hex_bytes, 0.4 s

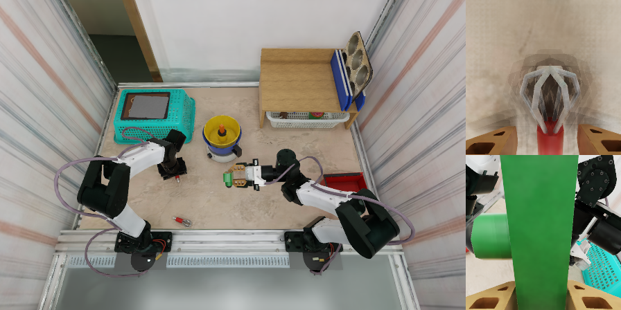R -11 767 347, -100 7 0, -4 -48 87, 25. L -243 943 432, -3 100 9, 95 1 31, 35. Camera 960, -1 88 48, 100 1 0

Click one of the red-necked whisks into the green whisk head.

800800800800800800FFF8098037FD80E7FC800CFA
